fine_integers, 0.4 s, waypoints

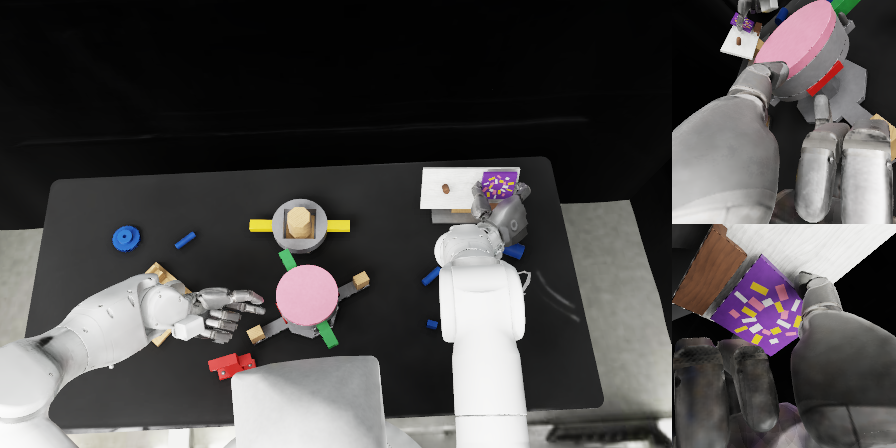R 625 -426 91, 78 -8 -62, 15 99 6, 69, tips -65 -52 201, -64 -136 200, -30 -76 98, -10 -80 91, 9 -86 81. L 414 100 112, -13 -99 -3, -15 5 -99, 36, tips -47 74 194, -47 118 194, -25 80 97, -5 82 92, 13 87 82. Camera 69 -34 1240, 41 -3 -91, -10 -99 -2
62538,-42554,9120,2018,22363,-153,6860,-6485,-5213,20081,-6381,-13646,20010,-3001,-7585,9803,-984,-7987,9149,910,-8599,8106,41439,10002,11190,256,-21188,20390,3573,-4743,7374,19392,-4652,11805,19437,-2483,7991,9652,-500,8200,9168,1339,8724,8166

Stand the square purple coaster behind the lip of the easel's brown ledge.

62377,-42578,8444,2051,22385,-152,5482,-6488,-5209,20081,-6344,-13578,20015,-2997,-7580,9809,-984,-7987,9149,910,-8599,8105,41425,9998,11183,251,-21183,20386,3822,-4708,7462,19363,-4649,11796,19434,-2483,7990,9652,-500,8200,9168,1338,8725,8166
